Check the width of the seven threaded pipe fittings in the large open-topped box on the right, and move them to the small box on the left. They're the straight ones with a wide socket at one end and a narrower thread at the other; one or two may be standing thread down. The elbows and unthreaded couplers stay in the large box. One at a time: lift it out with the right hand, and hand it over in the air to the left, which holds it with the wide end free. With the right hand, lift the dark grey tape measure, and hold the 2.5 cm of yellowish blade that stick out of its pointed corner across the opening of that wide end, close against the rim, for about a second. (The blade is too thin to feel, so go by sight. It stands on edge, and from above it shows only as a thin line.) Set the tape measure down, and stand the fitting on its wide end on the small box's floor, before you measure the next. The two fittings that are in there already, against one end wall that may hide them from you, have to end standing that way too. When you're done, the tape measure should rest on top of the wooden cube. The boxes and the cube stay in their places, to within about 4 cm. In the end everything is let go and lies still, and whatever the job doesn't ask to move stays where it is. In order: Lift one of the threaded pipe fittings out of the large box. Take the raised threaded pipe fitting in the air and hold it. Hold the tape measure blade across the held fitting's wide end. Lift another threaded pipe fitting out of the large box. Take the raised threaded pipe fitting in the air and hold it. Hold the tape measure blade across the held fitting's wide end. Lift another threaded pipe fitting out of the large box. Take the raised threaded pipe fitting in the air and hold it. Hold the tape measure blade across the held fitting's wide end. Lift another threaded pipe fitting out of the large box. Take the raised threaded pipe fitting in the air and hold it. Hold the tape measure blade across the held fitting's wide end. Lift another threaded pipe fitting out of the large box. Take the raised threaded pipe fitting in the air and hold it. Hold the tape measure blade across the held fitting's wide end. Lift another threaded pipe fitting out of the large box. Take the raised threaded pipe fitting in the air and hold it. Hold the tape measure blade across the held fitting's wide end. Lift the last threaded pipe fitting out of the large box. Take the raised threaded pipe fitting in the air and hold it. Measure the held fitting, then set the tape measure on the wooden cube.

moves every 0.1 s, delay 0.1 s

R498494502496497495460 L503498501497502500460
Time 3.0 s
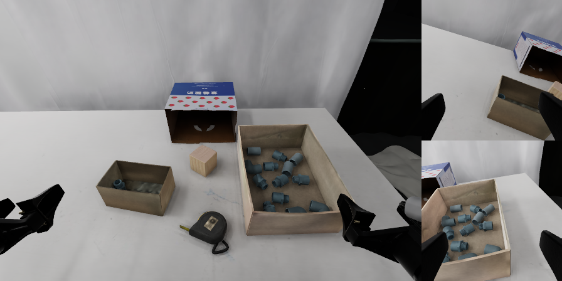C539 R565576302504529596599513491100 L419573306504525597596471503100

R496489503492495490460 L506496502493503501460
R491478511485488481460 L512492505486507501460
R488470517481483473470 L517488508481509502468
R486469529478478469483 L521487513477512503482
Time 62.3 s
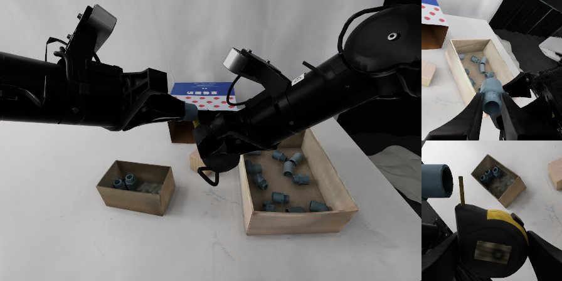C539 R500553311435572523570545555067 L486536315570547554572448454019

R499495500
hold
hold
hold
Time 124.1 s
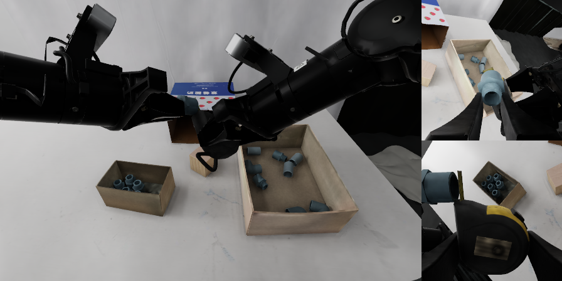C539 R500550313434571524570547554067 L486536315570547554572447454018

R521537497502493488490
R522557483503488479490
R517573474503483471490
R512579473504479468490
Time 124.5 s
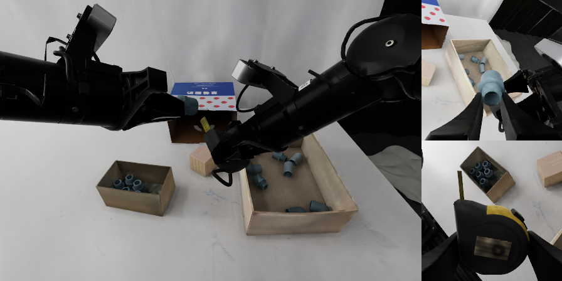C539 R506561311442578521570536561067 L486536315569547554572447454018

R502580480504477467490
R495582485503476467490
R484580491502476469490
R477577495501477470490
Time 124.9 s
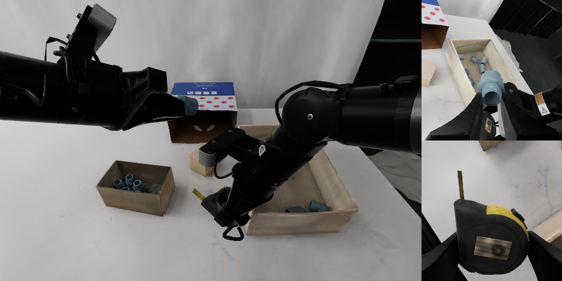C539 R505585303469594510558511581067 L486536315569547554572447454018

R477567500500481477490
R479556504500485483490
R488543505501491490490
R494533504502495495490
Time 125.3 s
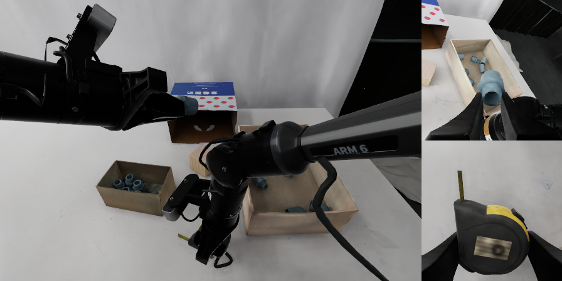C539 R499607301492600503541501591067 L486536315569547554572447454018

R499520503502498498490
R501511502
R503507500501499498524 L494511505496499505490
R504506499500499498524 L488523509491499510490
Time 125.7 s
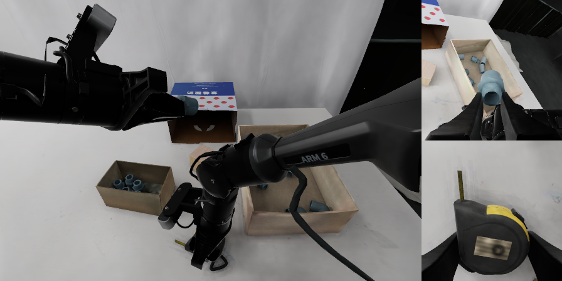C539 R497612302493600504539499592069 L486536315569548554572448454018

R505493499500499498519 L477543518483498518490
R505479498 L469556525477497524490
R506452498500500498460 L463564528474496529490
R507432498500500498460 L461567529473495531490
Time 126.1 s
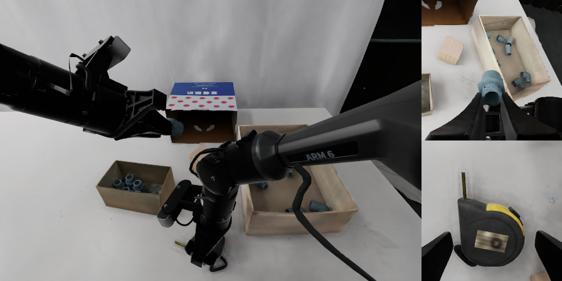C539 R496608303492600505538498593083 L477551321555571544583456467018

R523435517503503497463 L459568529473495532490
R538447536506506497482 L455568531474494533490
R551468554509508497494 L460569531475494531490
R554481563511508497500 L465569532476494528490
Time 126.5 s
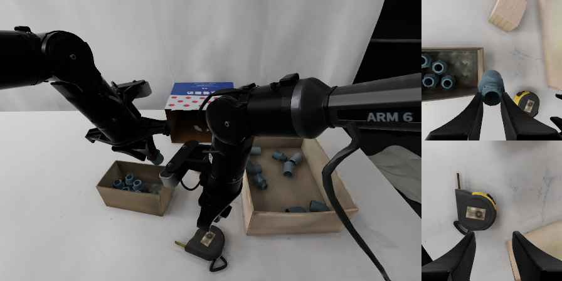C539 R502588310492599510542494590039 L465575330523595519596480482018

R556490565512508498500 L478558526482496520490
R556492566513508499500 L488546520487497513490
R554495568514507500500 L495524512493499507490
R552498570514507500500 L497509507497499504490
